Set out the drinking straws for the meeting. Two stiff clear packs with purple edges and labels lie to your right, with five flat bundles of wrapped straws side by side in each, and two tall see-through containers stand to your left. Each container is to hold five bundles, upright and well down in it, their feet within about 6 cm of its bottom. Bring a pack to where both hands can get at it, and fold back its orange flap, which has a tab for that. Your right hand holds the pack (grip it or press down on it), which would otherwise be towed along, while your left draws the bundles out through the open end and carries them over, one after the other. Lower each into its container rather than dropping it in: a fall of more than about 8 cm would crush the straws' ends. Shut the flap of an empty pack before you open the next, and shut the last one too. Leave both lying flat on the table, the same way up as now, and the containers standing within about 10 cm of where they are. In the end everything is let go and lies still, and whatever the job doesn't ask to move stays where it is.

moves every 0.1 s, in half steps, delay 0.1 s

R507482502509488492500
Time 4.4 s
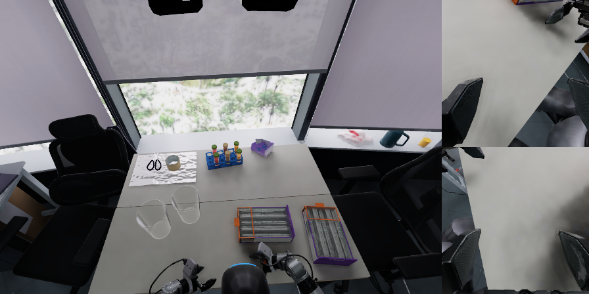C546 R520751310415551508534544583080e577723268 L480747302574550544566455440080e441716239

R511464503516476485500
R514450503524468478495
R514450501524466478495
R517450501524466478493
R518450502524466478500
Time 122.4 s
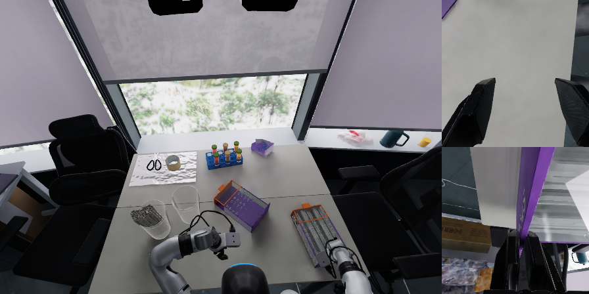C546 R618740313545589510478501597004e588677269 L498729318534594500504499400055e447677300

R477500513499450501496
R475500512500450500496
R474498510500450500497
R470498508500448500496
R469498507500450500496
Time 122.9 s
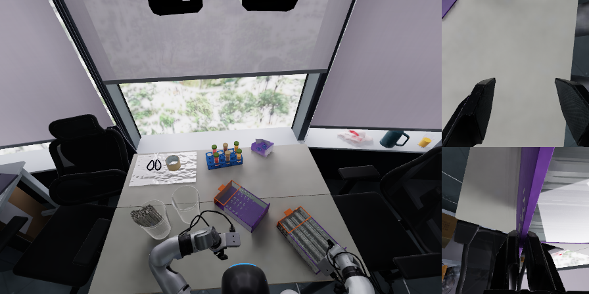C546 R614740315539589525445501583004e588675266 L498729318534594500504499400055e447677300

R466498507500450500496
R461498508499450501496
R459498508499450499497
R454498506500450500497
R449498506500450500497
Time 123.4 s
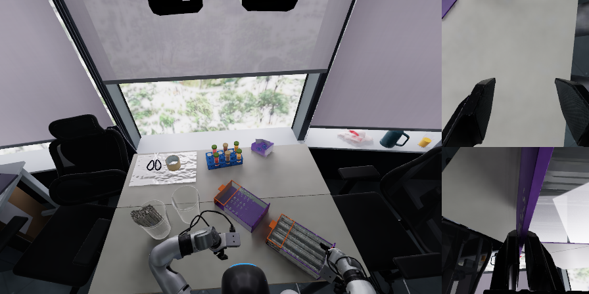C546 R607740316527589537419500559004e587674263 L498729318534594500504499400055e447677300

R446498506500450500496
R437496508500450500496
R432496508500450500496
R421496515500452500496
R416496517500454500497
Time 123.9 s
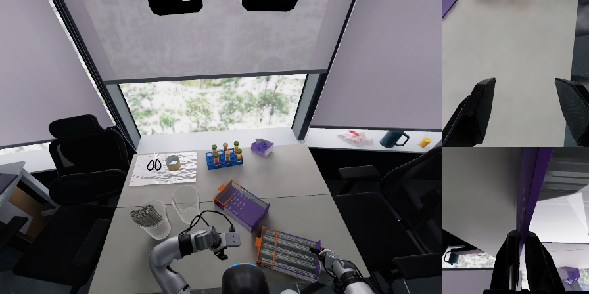C546 R595740318512589544404500527004e587673262 L498729318534594500504499400055e447677300

R431496517500466500496
R432496521500472500496
R432496527501478499496
R428496528503478500496
R451498517501486501496
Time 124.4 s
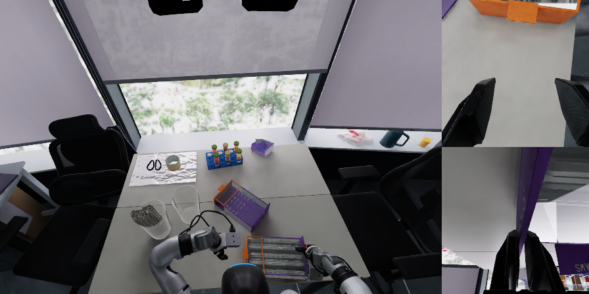C546 R580740322502589545400500504004e588674265 L498729318534594500504499400055e447677300

R461498517500490500496 L504512502
R465500518500494500496 L507520505
R464500520500494500496 L508526506
R471500516 L507524507
R474502513499496501496 L505520506
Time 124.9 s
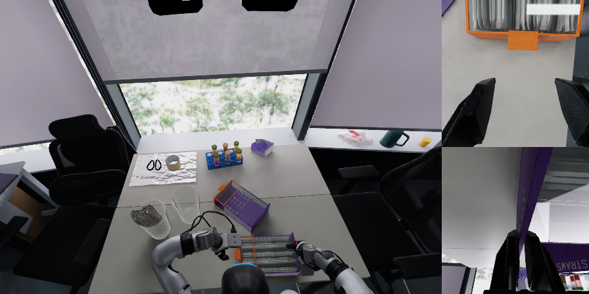C546 R572740326500589546400501498005e588676270 L499732318534594500503498400055e448678301

R477502510 L504518504
R480502508499496501496 L503516506
R478504506 L503516506
R478504506499494501496 L503514506
R480504505 L503514503
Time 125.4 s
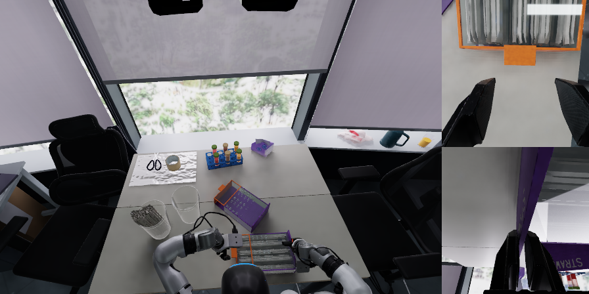C546 R569740329499589546400500497004e588677273 L501735319534594500504498400055e449680302

R484504501 L501510501
R489504497 L499506501
R490504495 L497504500
R490504495 L497504500
R490504495
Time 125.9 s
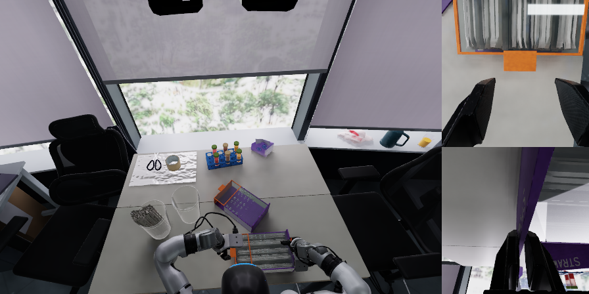C546 R568740330498588547400500496004e588678274 L501736319534594500504499400055e449681303

R493504495
R493504495
R494504497
R494502497
R494502497
R496502496
R496502496
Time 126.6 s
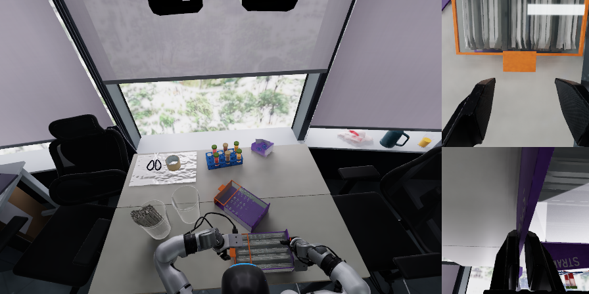C546 R567740330498588547400500496004e588678275 L501736320534594500504498400055e449682303

R497502497
R496502496
R497502497
R497502497
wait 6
L504514502
L510528505
L511538506
L512538510
L511538509
L512538510501502499500
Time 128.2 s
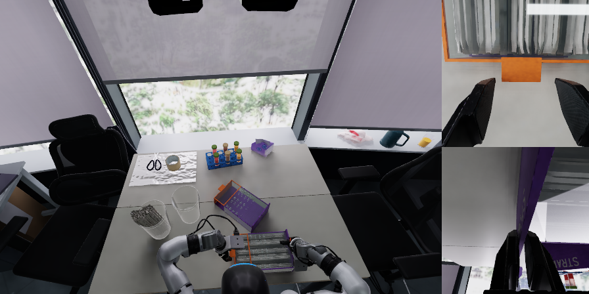C546 R567740330498588547400500496004e588678275 L502743320534594499504498400055e451685304

L508524509501502499479
L504510507503502500479
L501500501501500501486
L501500501501500501495
L501500501501500501495
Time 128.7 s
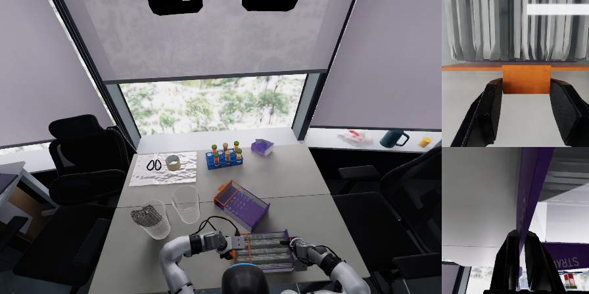C546 R567740330498588547400500496004e588678275 L503747321534594499503498400040e452688305

L503500503500500500495
L503482503501500499505
L504466502
L515436502
L525414504
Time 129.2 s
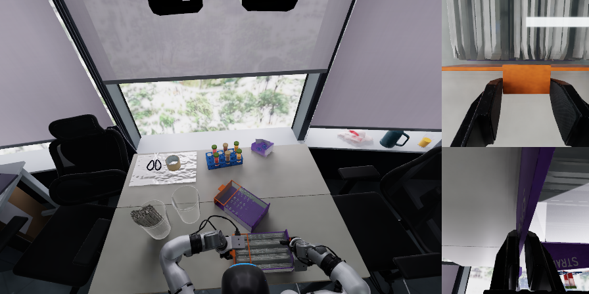C546 R567740330498588547400500495004e588678275 L503744321533594499503498400040e453686305

L548408505501500501500
L566410505
L576430506500498503500
L588444504500500500500
L575462505
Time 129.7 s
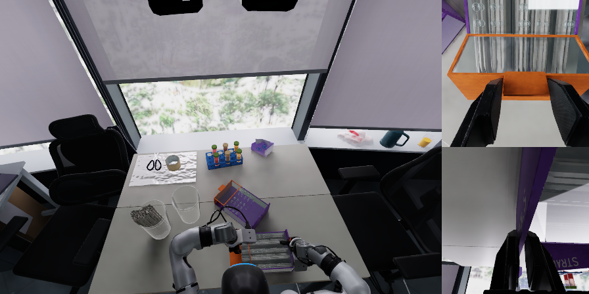C546 R567740330498588547400500496005e588678275 L513729322527596500504499400040e464677308

L582480504500500497500
L579498501496498501500
L572504505
L555516504496496504500
L542520505
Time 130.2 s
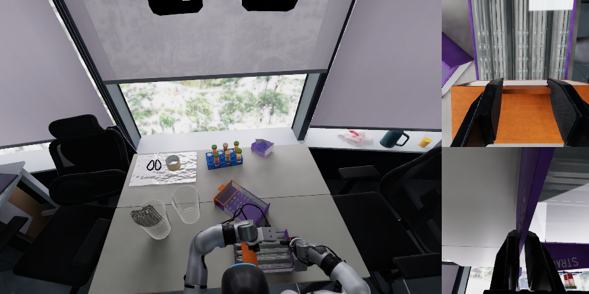C546 R567740330498589546400500495004e588678275 L530726322526597500502500400040e482674308

L535522506500498503500
L527520506
L517514504
L511512503
L508512503
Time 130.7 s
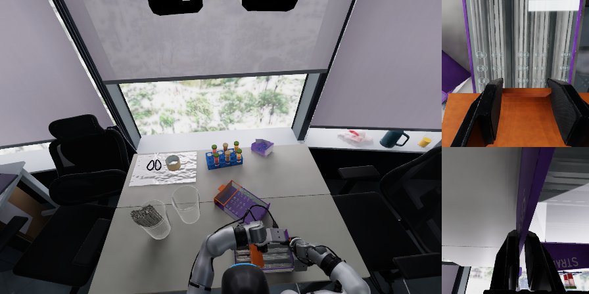C546 R567740330498589546400500495004e588678275 L537730322525597500502499400040e490676307

L510514505
L510516502
L510516502
L508516503e517502492
L506512503
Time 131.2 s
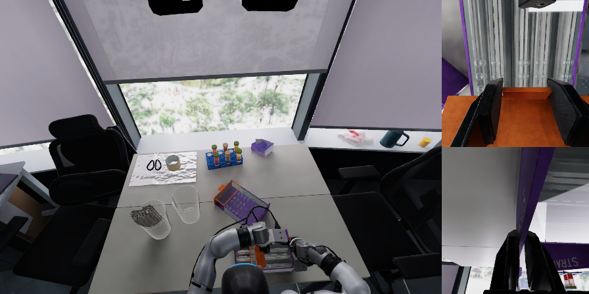C546 R567740330498589546400500495004e588678275 L540732322525597500503499400040e493678306

L500506503
L497504503
L494502503
L494500503
L494500503
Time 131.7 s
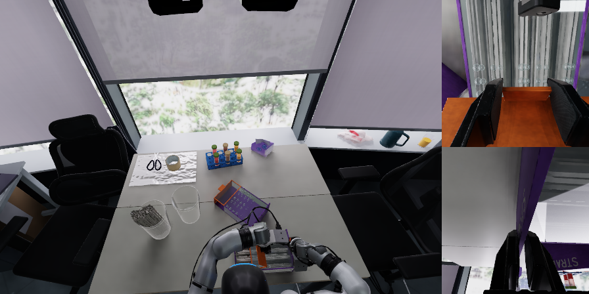C546 R567740330498589546400500495004e588678275 L541733322525597500502499400040e494678305

L494500503
L494500503
L497500503
hold
hold
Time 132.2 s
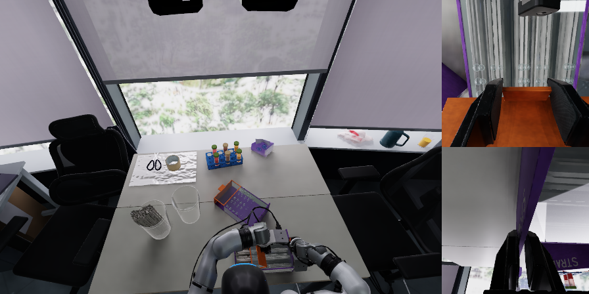C546 R567740330498589546400500495004e588678275 L541733322525597500502499400040e494678305

hold
hold
L499500501500500503518
L499500501500500503518
L506498500501502499513
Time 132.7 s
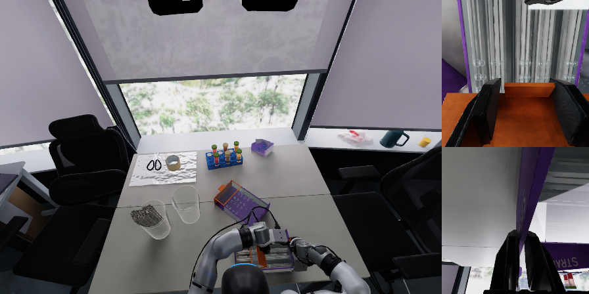C546 R567740330498589546400500495004e588678275 L540734323523597500504499400050e494678305

L507498496
L506498495
L506498495
L503500497
L499456499
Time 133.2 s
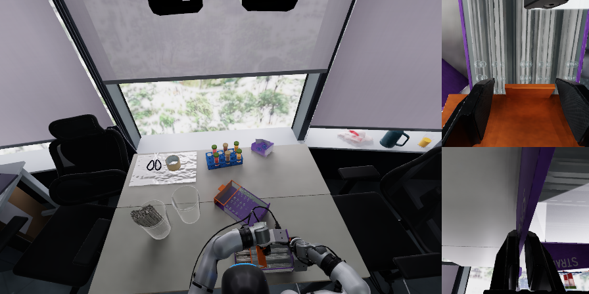C546 R567740330498589546400500495004e588678275 L540734323523597500503500400057e494676305

L496414498
L483386496
L472390493
L444430492499496499495
L426468487497498497495
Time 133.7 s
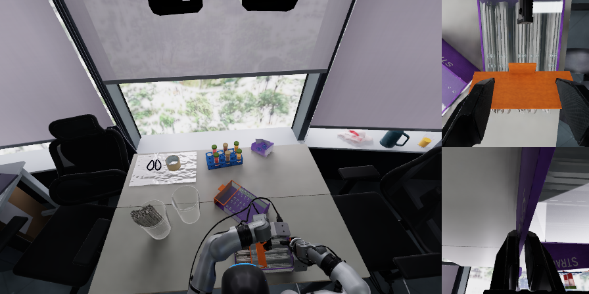C546 R567740330498589546400500495004e588678275 L538714322525597501502500400056e491666302

L422494476496500496500
L428508468497504497493
L428516465499504496493
L428520468499504496495
L441534465500504494492
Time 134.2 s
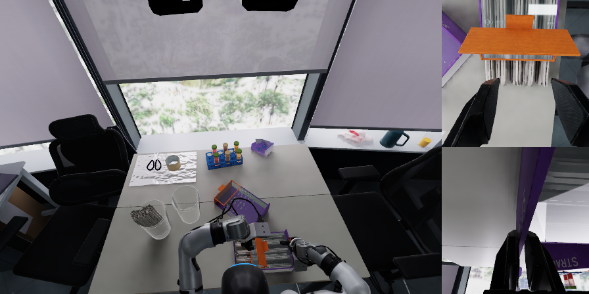C546 R567740330498589546400500495004e588678275 L520713320529596501505499400047e471665305

L452550462500504494493e432526494
L461556460499504493495e439528493
L475564463497504494493
L486576461497504497493
L496574466499504496500
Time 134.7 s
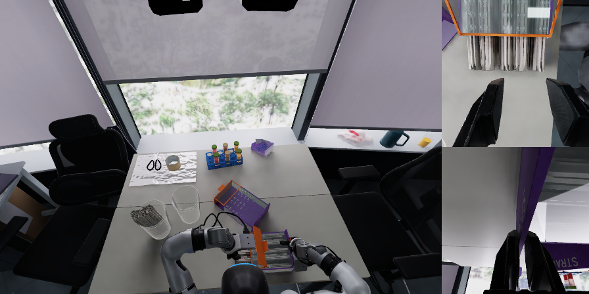C546 R567740330498589546400500495004e588678275 L510724313533594501504499400036e457671304

L497550476
L498540483500502497494
L498536486501502499494
L497538484
L499532487
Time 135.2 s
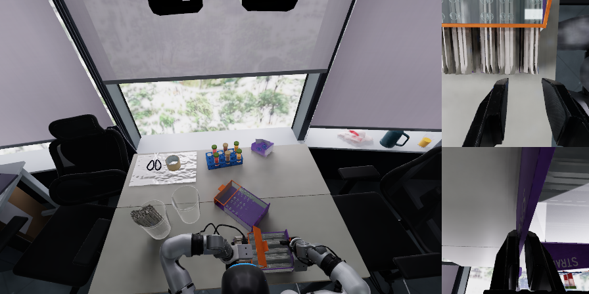C546 R567740330498589546400500495004e588678275 L509734308536593500503499400029e454678305

L499526490500500497500
L499522490
L499520490
L499518493
L500520492
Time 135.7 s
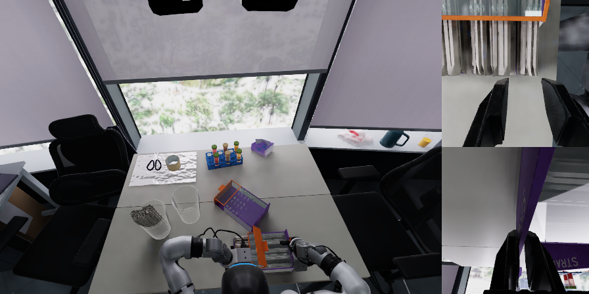C546 R567740330498589546400500495004e588678275 L509739307537593501504499400029e453682305

L500518492e499526501
L500512492e499522501
L500504494
hold
L502500496
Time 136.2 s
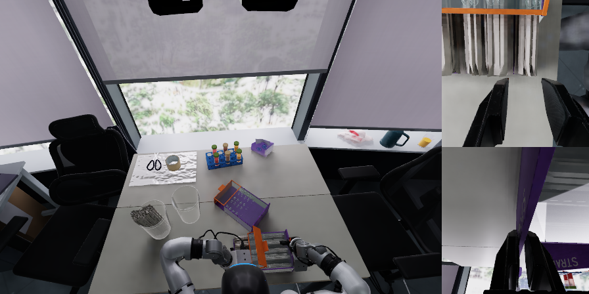C546 R567740330498589546400500495004e588678275 L509742306537593500504499400029e453685305

L502500496
L502500496
L502500496
hold
hold
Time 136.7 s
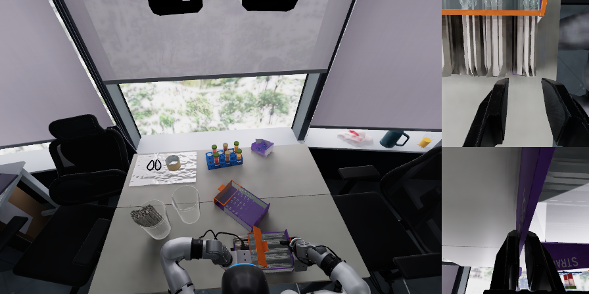C546 R567740330498589546400500495004e588678275 L509742306537593500504499400029e453685305

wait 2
L509522498
L517542495500502500500
L524560500
L524566508
L514544509503498500471
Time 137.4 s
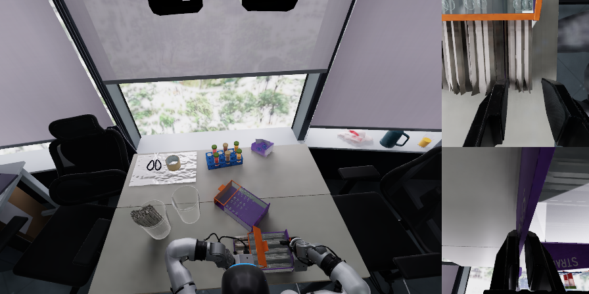C546 R567740330498589546400500495004e588678275 L512749304537593498501498400029e456690307

L504522510503498500471
L497506503499500501483
L496504501499500501492
L497504500499498501492
L497504500500500503492
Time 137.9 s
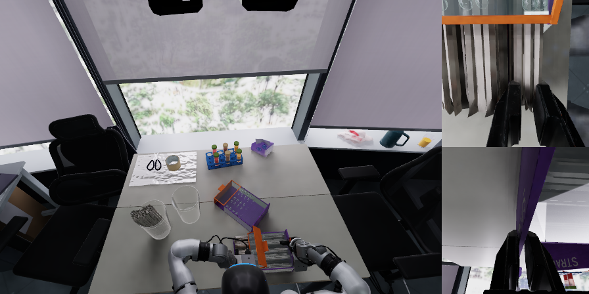C546 R567740330498589546400500495004e588678275 L514752306538593500502499400008e457693307

L482502498
L466502498
L438502497
L419502498
L425502498
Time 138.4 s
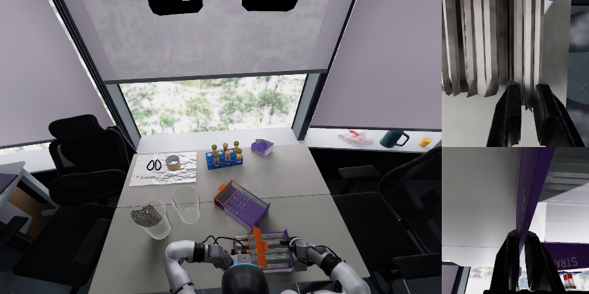C546 R567740330498589546400500495004e588678275 L509752305539592499503498400008e452692304

L422504498e437492452
R504500499 L417506497e436488442
R504500499 L421504499
R506500500 L421504499503502506492
R506500500 L415506496
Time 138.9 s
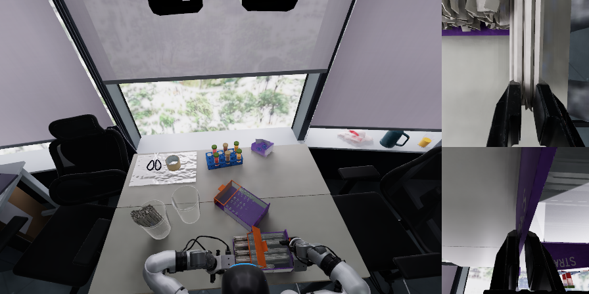C546 R566740330497589546400499495005e588678275 L494752305540592500502499400008e439689293

R506500500 L421506496
R506500500 L419506498500500506492
R507500499 L415506496500500506492
R506500500 L422506495498498507492
R506500500 L421504496500500506492
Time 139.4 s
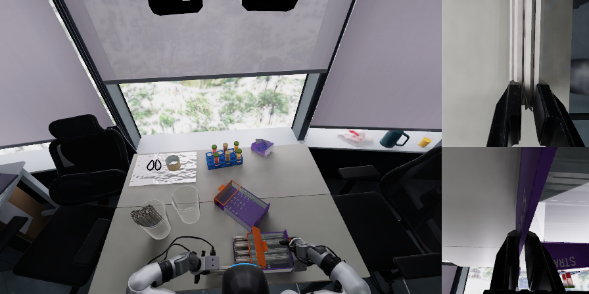C546 R566740330497589546400499495005e588678275 L480752305540592500502500400008e432684281

R506500500 L421500496
R506500500 L425498498498500504492
R507500499 L442460496498502515492
R506500500 L448426493499502528492
R506500500 L454396494499500541492
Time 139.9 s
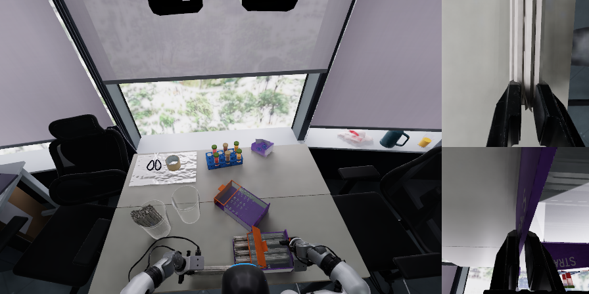C546 R566740330497589546400499495005e588678275 L462748305532595500503499400008e430679272

R506500500 L468390491497502544492
R506500500 L481392512499506544492
R506500500 L489398532504512543492
R506500500 L500422554505518536492
R507500499 L507440567509522527492
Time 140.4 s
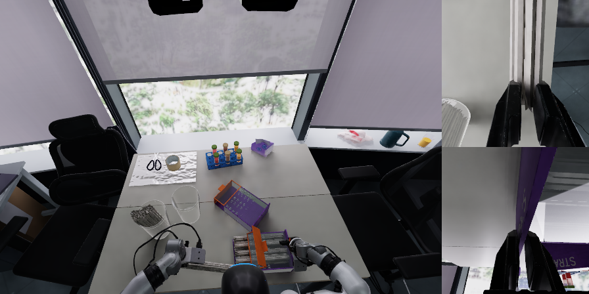C546 R566740330497589546400499495005e588678275 L458726307503600499493499400008e431675272

R506500500 L507456564508518520492
R506500500 L508456566508518517492
R506500500 L508462563503520519492
R506500500 L504474555499518517492
R506500500 L507474556499520517492
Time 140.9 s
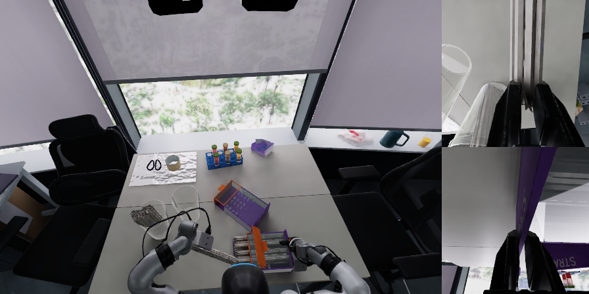C546 R566740330497589546400499495005e588678275 L462715322487599507475504403008e438670285

R506500500 L510464564505522517492
R506500500 L513464561505522517492
R506500500 L511456568506524519492
R506500500 L513446577509528522492
R506500500 L510428580513530523492
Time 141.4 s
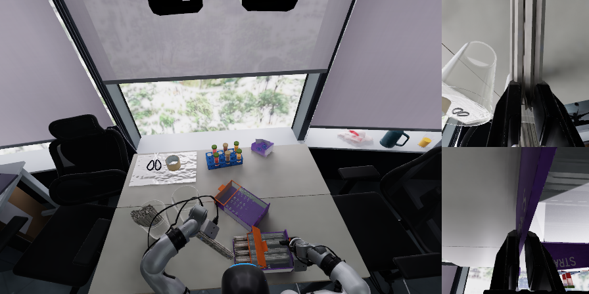C546 R566740330497589546400499495005e588678275 L465708335475596513456500410008e447664293

R506500500 L505422574517530522492
R506500500 L494410559523528522492
R506500500 L488404549526528525492
R506500500 L483394537530526524492
R506500500 L479392530531524526492
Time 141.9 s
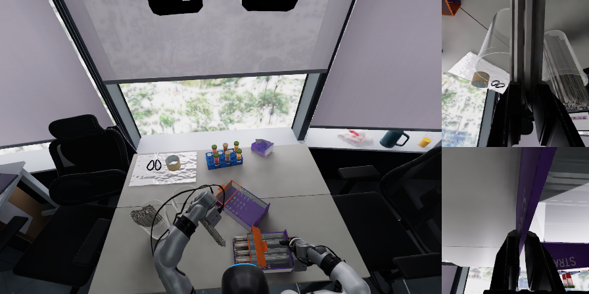C546 R566740330497589546400499495005e588678275 L467691349464587533435502424008e458657295

R506500500 L476390527533524524492
R506500500 L478390526533524524492e517466471
R506500500 L479390524533524524492e518468473
R506500500 L475394523533522524492
R506500500 L469412528530522524492
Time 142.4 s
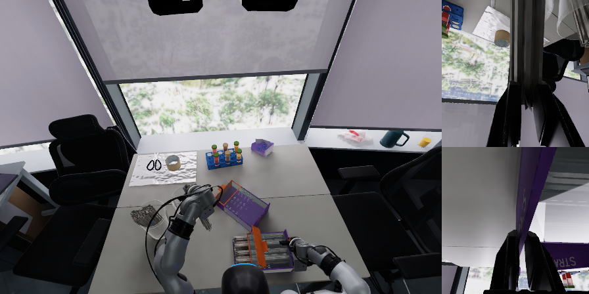C546 R566740330497589546400499495005e588678275 L463668355459569560420505440008e461651291

R506500500 L460416533533522524492
R506500500 L451438539530520524492
R506500500 L451456539529518523492
R506500500 L456472532522514518492
R506500500 L462484527518510514492
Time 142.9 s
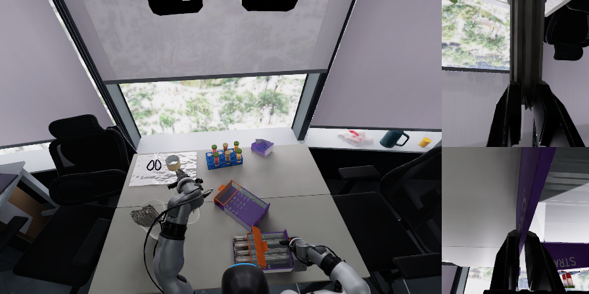C546 R566740330497589546400499495005e588678275 L456655363463548579410504456008e460650289

R506500500 L471490524514508512492
R506500500 L473496521512506510492
R506500500 L474496519511502509492
R506500500 L481496515510504508492
R506500500 L482496513508502506492
